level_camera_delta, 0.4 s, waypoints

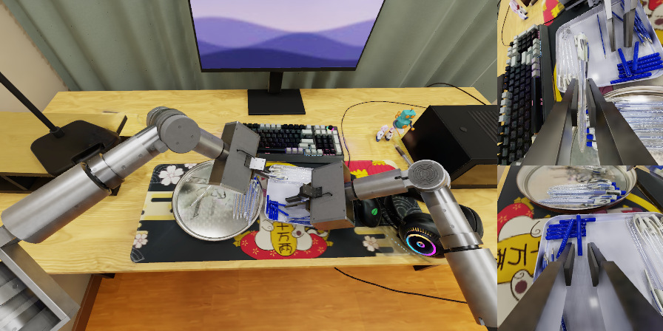R 115 545 265, -72 68 14, 18 -1 98, 14. L 47 497 330, 66 74 13, -23 37 -90, 7. Camera 567, 0 81 58, 100 0 0

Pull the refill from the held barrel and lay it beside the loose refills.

R504496498500501500499 L497502501500500501493
